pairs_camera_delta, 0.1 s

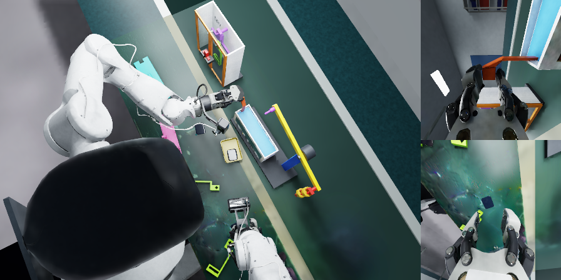R 113 298 1066, -3 -2 100, 99 -13 3, 50. L 106 -162 1117, 97 -25 6, 0 24 97, 28. Camera 1213, 0 -23 -97

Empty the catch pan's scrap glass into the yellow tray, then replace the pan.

R: position x=+0 y=+0 z=+0 grip=-1 | L: position x=+0 y=+3 z=+6 rotation rx=-0.1 ry=+0.1 rz=+0.0 grip=-28
